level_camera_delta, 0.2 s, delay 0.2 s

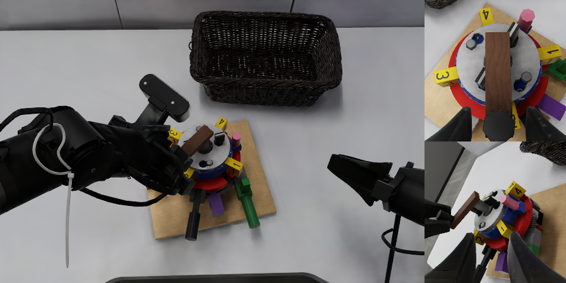R 180 491 246, -78 26 58, 54 74 40, 24. L -49 521 275, 39 83 41, 73 -1 -68, 35. Camera 698, 1 87 50, 100 -1 0

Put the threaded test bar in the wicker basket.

R500500500500500500501 L502501501501500500501
